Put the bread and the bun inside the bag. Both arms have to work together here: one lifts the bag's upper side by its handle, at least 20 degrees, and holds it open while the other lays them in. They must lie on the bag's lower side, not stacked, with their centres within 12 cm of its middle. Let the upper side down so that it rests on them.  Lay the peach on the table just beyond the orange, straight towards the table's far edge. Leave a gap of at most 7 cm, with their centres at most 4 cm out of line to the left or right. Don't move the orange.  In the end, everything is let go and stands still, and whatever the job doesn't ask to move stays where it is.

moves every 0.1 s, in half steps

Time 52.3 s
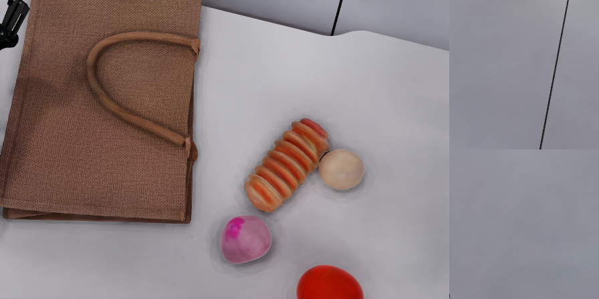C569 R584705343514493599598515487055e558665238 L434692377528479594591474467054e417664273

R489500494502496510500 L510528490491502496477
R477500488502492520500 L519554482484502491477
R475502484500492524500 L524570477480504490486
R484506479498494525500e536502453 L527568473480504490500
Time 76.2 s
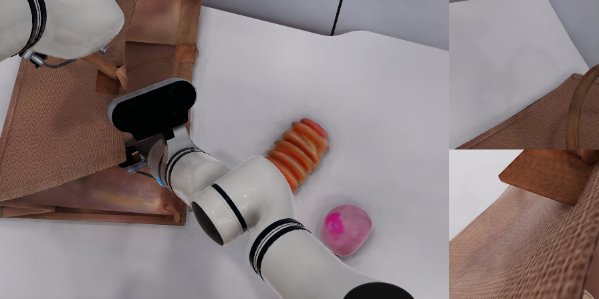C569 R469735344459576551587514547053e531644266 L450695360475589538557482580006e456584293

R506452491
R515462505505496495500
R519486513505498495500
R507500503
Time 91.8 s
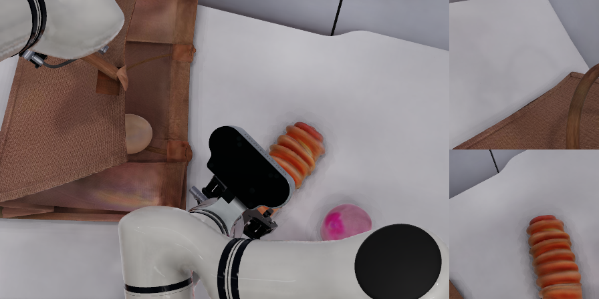C569 R510725320526585546574513434053e533629274 L450695360475589538557482580006e456584293

R537534544503498495500
R533530537504500497500
R528532531504500497500
R524538528503498495500
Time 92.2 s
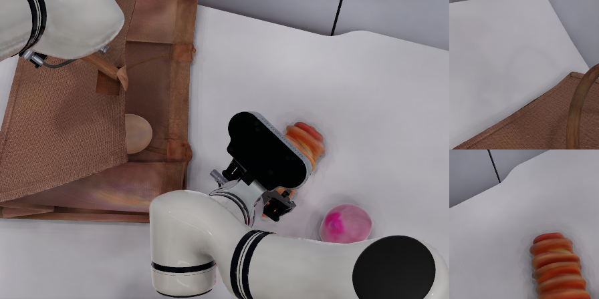C569 R516731328528583549575513435053e534633273 L450695360475589538557482580006e456584293

R521534525
R510522510
R507520505502500498500
R505524505
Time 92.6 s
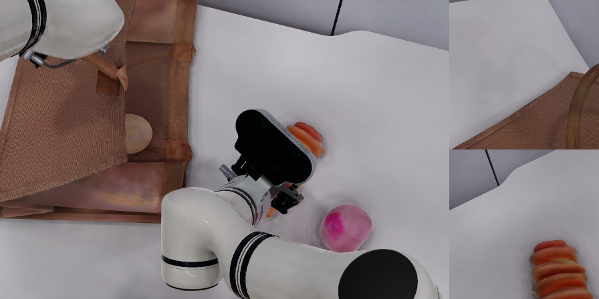C569 R518736331529582550575513435053e532636271 L450695360475589538557482580006e456584293

R503526504
R505522503500498498500
R504518501
R502518500
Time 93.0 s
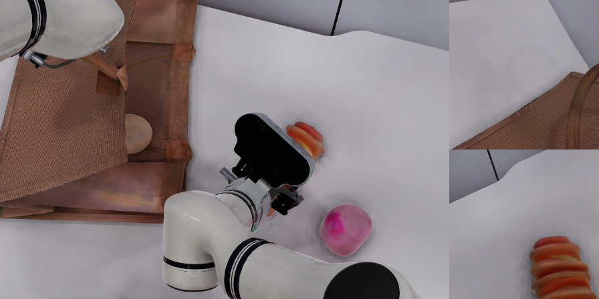C569 R519739332529581550576512436053e530639269 L450695360475589538557482580006e456584293

R505516503
R505516503
R504514499
R502510498500500500460
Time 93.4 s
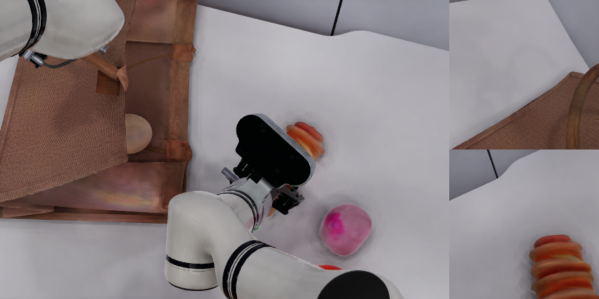C569 R519742333529581550576512436050e529641268 L450695360475589538557482580006e456584293

R502504498500500500460
R504504497500500500460e496494503
R504504497500500500460
R502502498498502500460
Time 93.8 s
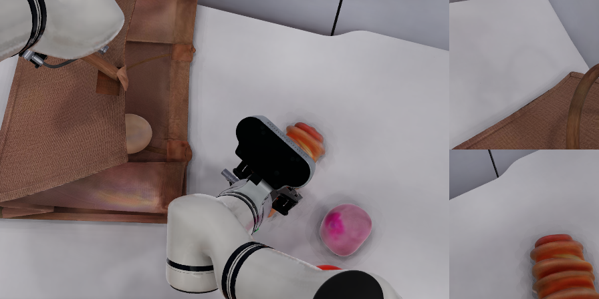C569 R519742333529581551576512437047e528640268 L450695360475589538557482580006e456584293

hold
hold
hold
hold
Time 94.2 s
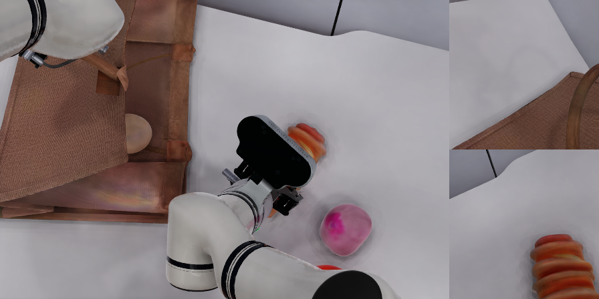C569 R519742333529581550576512436047e528640268 L450695360475589538557482580006e456584293

hold
R500494500
R500488500
R500482502
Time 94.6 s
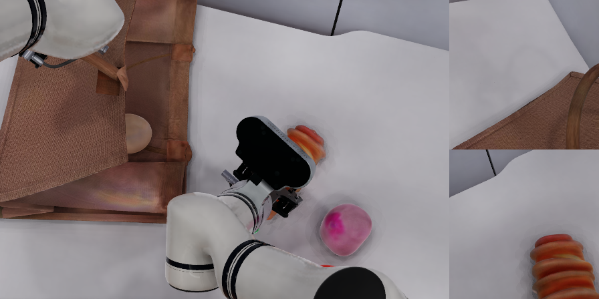C569 R519742332529582549576512436047e529639269 L450695360475589538557482580006e456584293

R501476506
R504482509
R504490509
R503494506
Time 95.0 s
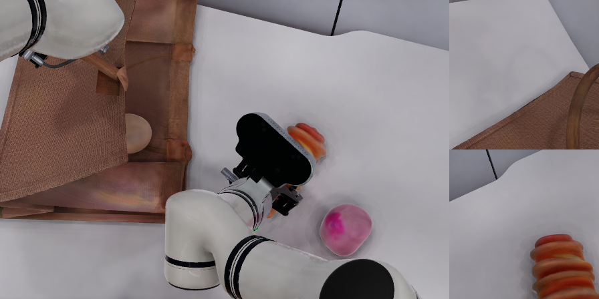C569 R519740332529582549576512436046e529638270 L450695360475589538557482580006e456584293

R503494506
R503494508
R501496506
R501498504
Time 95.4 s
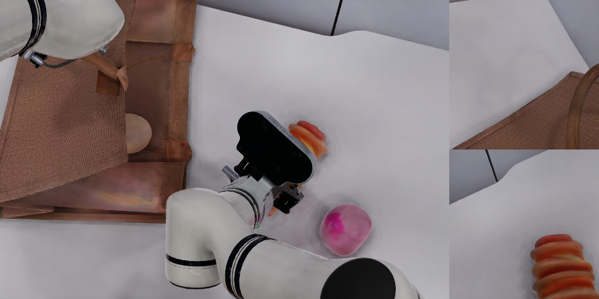C569 R519739332529582550576512436046e530637270 L450695360475589538557482580006e456584293

hold
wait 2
R496476503502494500490
R493452505502490498490
R489446516505478495490
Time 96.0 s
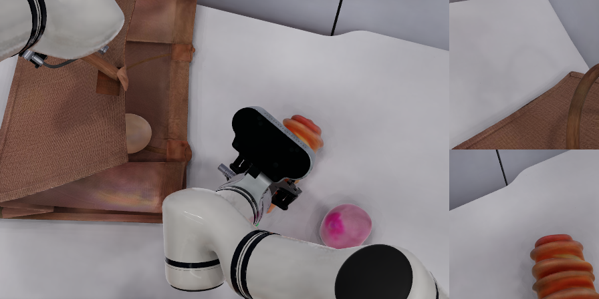C569 R518735332528581551579512439046e532634272 L450695360475589538557482580006e456584293

R480452522507470495490
R471466522507466495490
R466474525507466495490
R463484521505466495490
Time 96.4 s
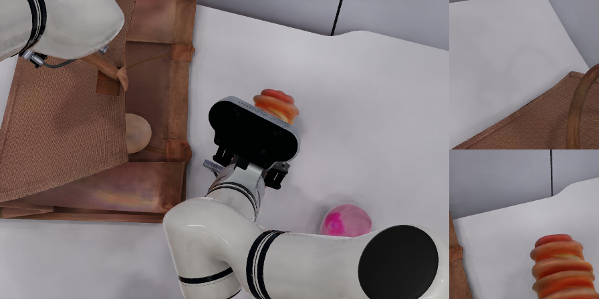C569 R511727337516577561592511463046e536628274 L450695360475589538557482580006e456584293

R463488519505464495490
R459492520505464495490
R457494520505466495490
R455494521507466495490
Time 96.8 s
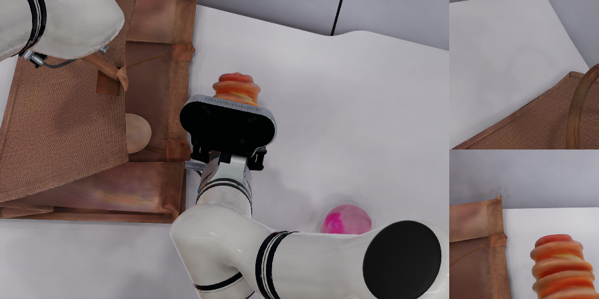C569 R502725341502574567599508489046e536626275 L450695360475589538557482580006e456584293

R455494523507466495490
R457498522505466495490
R461500519505466495490
R463504521505466495490
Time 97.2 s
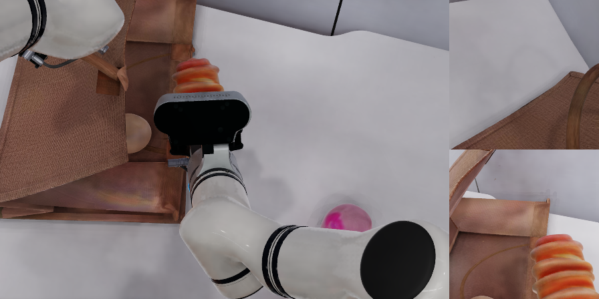C569 R493725346487572569599504515046e536626275 L450695360475589538557482580006e456584293

R466510523505466495490
R472524524505466495490
R475532519503468495490
R487526508502480498490
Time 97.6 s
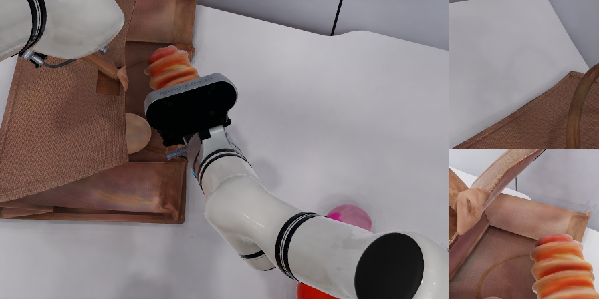C569 R488727351475569567593499536046e536630274 L450695360475589538557482580006e456584293

R489524504500484498490
R491526508500484498490
R491524508502484498490e501536484
R492524501500486498490e501534484
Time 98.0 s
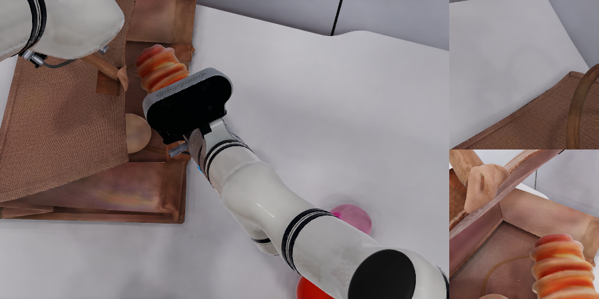C569 R485731354468569565587495549046e535636271 L450695360475589538557482580006e456584293

R499520496
R497514496
R495516497
R496520499
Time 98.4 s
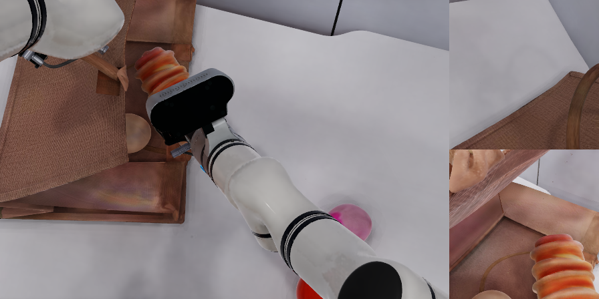C569 R485734355467569564587496550046e533639270 L450695360475589538557482580006e456584293

R493520497
R491514496
R493508495500500502514
R497502496500500502508
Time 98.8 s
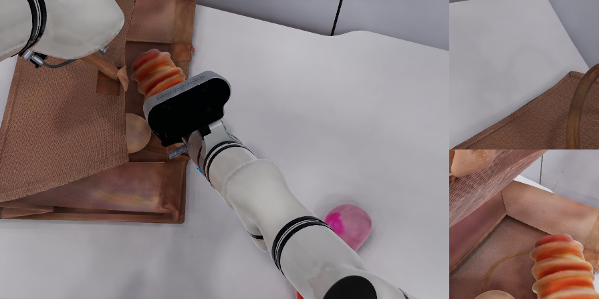C569 R484735355466569564587496550049e531641268 L450695360475589538557482580006e456584293

R505506495498502500506
R504504499
hold
R495500497
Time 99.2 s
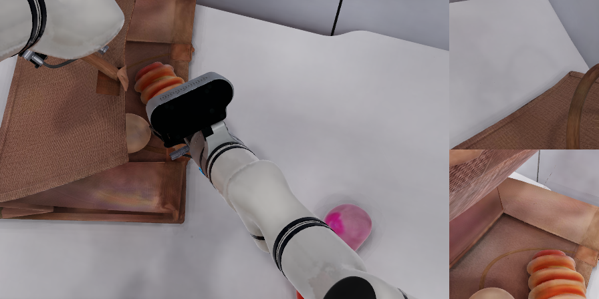C569 R484736355466569564587497549053e531641268 L450695360475589538557482580006e456584293

hold
R506502501
R506502501
hold
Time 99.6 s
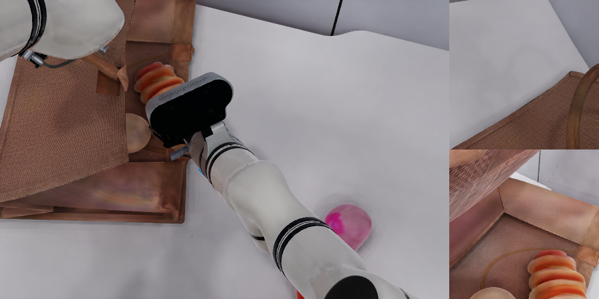C569 R485736355466569564587497549053e531641268 L450695360475589538557482580006e456584293

hold
hold
hold
R503474495
R506450489
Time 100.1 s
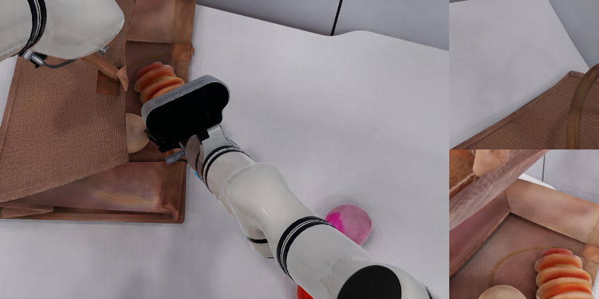C569 R483733352465570563587498550053e535638270 L450695360475589538557482580006e456584293

R525436483
R536436477
R534448473
R539460468 L510516498
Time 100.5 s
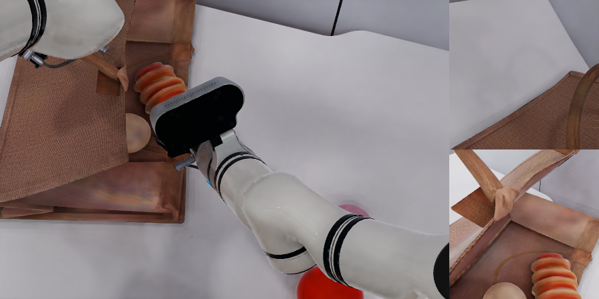C569 R488722346466569563587497550053e550629272 L451695360475589538557482580006e456584293

R538466452e576496482 L520532496499500496494
R541472448e578504473 L525542493
R547480445 L525544493499500494494
R542480443 L527546491499500492494
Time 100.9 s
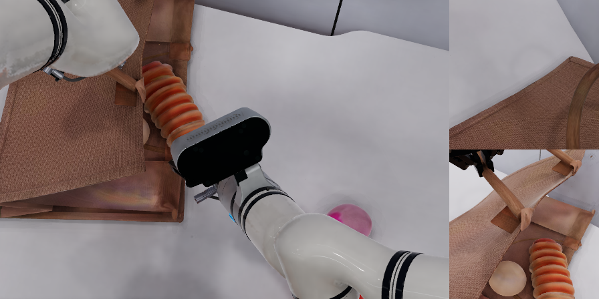C569 R494716334466569564587497550053e564629268 L455703359478590538556480580006e458589294

R540478444 L525544491501500492494
R529488470e542512472 L515526495
R513496495e521520480 L517536495499500492494
R506504497 L525556493497498486494
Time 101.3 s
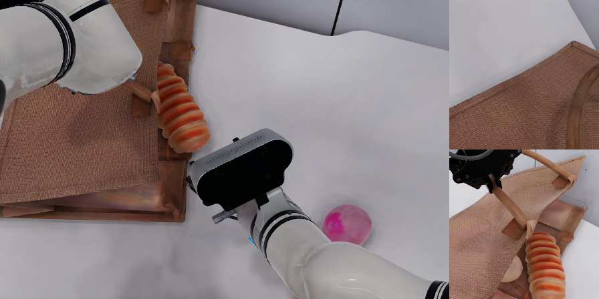C569 R498714329466569564587496549053e571630264 L459709359482591538555477580006e459593295

R499504496 L528570489499498484494
L524572489499498484494
L513544492498500490494
Re506520487 L509538492499500494494
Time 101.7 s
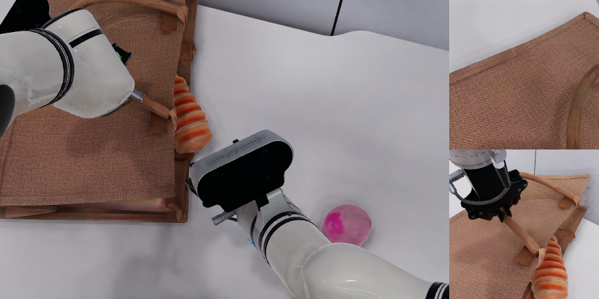C569 R498714329466569564587496550053e571631264 L464721357492593537551472581006e458602297

Re507522484 L511540496499500496494
R503506495 L509536494
L507530493499500496494
R498496502 L507528495
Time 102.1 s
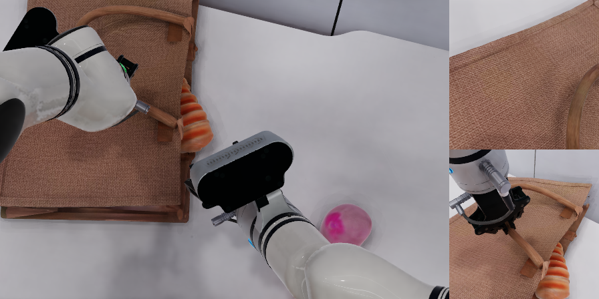C569 R498714328466569564587497549053e571633262 L465728356494593537551471581006e458607298

Re506518487 L505526495499500496494
Re505522485 L504516497
R501506496 L501516496497500496494
L501518494
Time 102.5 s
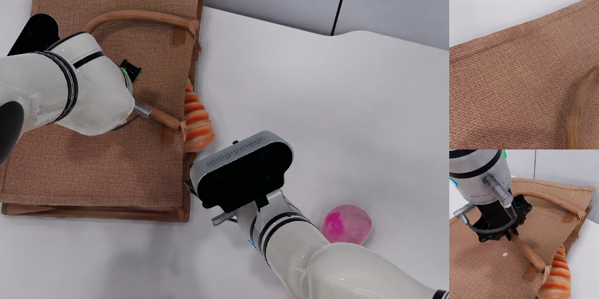C569 R498714328466569564587497549053e572635261 L466731356497593536550470581006e457610298

L499518492499498496494
L499518492
Re504518487 L501520492498500498494
Re503520485 L499518492
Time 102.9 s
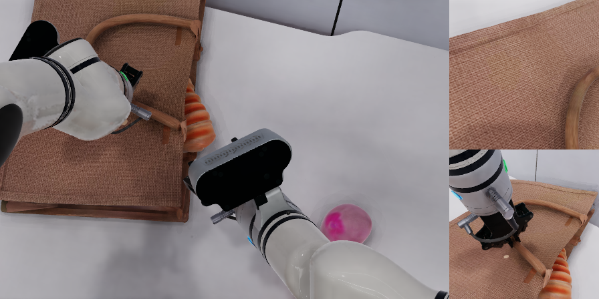C569 R498714329466569564587497549053e572636260 L467733356499593537548469582006e456612299

R503504495 L497512492498500498532
L496508491498500500532
L497502496500500500523
L497504494498500500506
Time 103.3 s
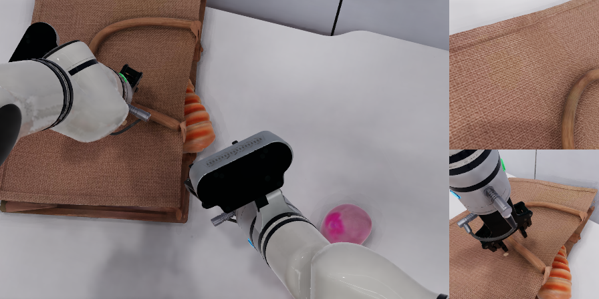C569 R498714328466569564587497549053e573637259 L467734356499593537549468581035e456612299

L497506492
L497504492
L497504492
L497504492
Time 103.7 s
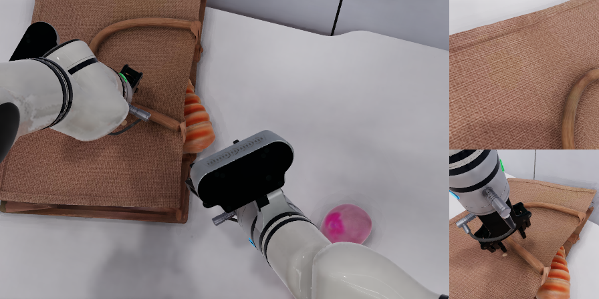C569 R499714329466569564587497549053e573637259 L467734356499593536549469582035e455612299

L497504492
L497504494
L497504494
L497504494
L497504494
L497504494
L497504494
L497504494
L497504494
L497504494
L497504494
L497504494
L495474483
L491444471
L484406481
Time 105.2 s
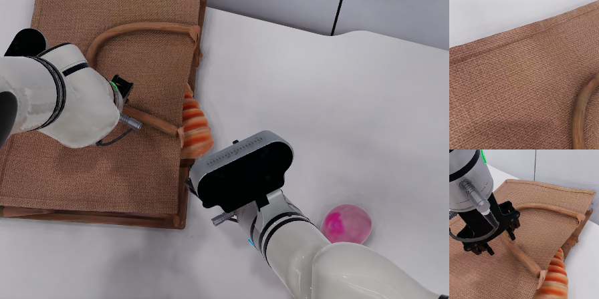C569 R498714328466569564587497549053e573637259 L464728350498594534548472583036e456603298

L477388488506502497500
L467384486506500497500
L469384485
L487426498
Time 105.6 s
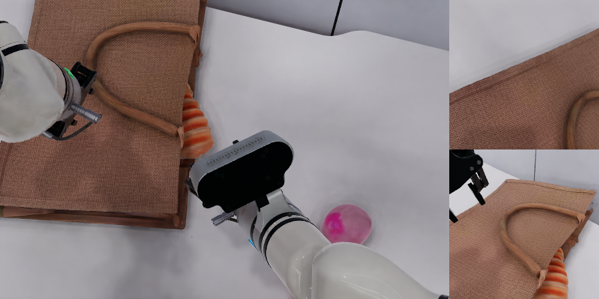C569 R498714328466569564587497549053e573637259 L456708344498594534548471583036e454583294

L504470511
L505492507
L505494505
L505494507
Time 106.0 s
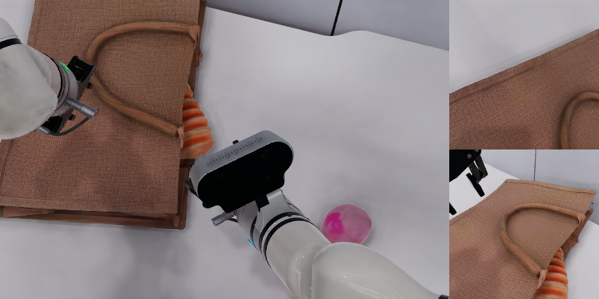C569 R498714328466569564587497549053e573637259 L457706345499594535548470582036e453581293

L503496508
L503496506
L501498504
hold
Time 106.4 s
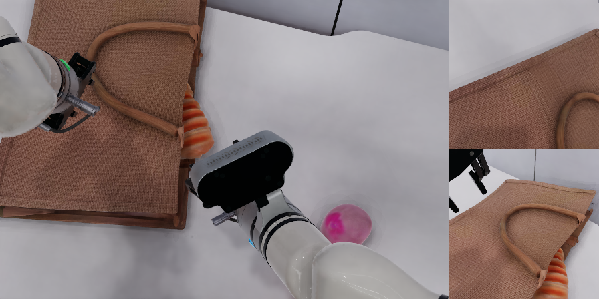C569 R498714328466569564587497549053e573637259 L457706345499593536548469582036e453580293

hold
hold
hold
hold
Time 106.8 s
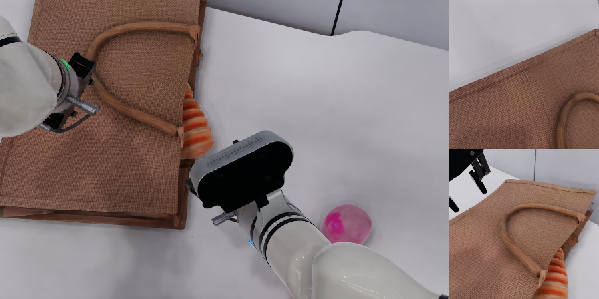C569 R498714328466569564587497549053e573637259 L457706346499593536548469582036e453580293

hold
hold
hold
hold
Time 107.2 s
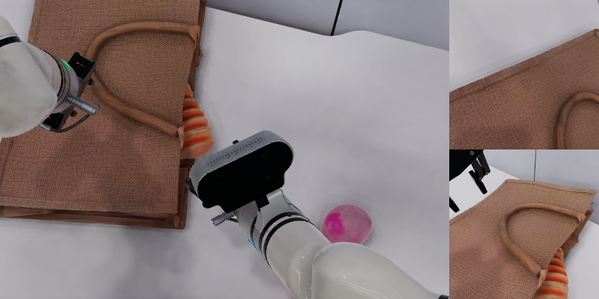C569 R498714328466569564587497549053e573637259 L457706346499593536548469582036e453580293

hold
hold
hold
hold
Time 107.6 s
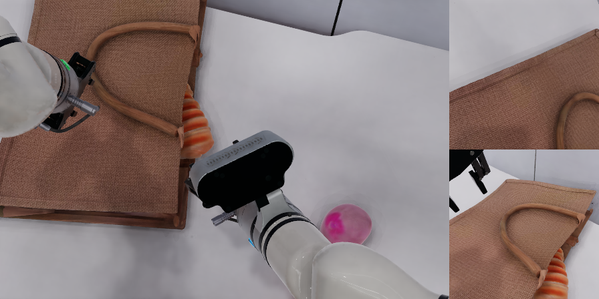C569 R498714328466569564587497549053e573637259 L457706346499593536548469582036e453580293

done
